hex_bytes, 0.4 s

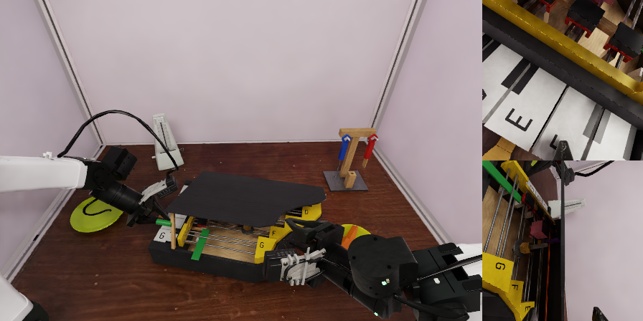R 92 417 302, -60 23 76, 7 -94 34, 43. L -206 547 437, 71 71 2, 26 -24 -94, 0. Camera 630, 0 62 78, 100 1 0

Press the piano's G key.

80080080080080080089A71793D7ED805802803FFF
